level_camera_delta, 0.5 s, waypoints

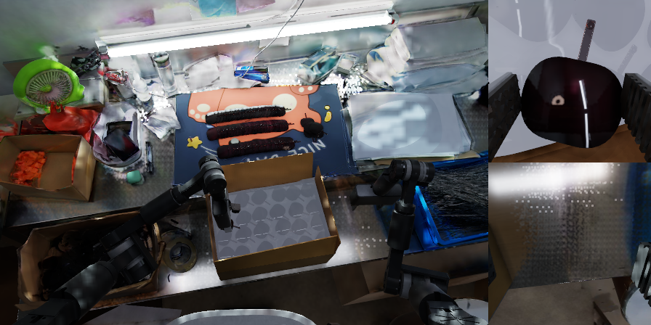R 407 1141 433, 0 100 0, 100 0 1, 80. L -75 1136 377, 14 95 -29, 10 -30 -95, 58. Camera 1314, -1 88 47, 100 2 0

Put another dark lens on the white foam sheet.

L502504495499500500488
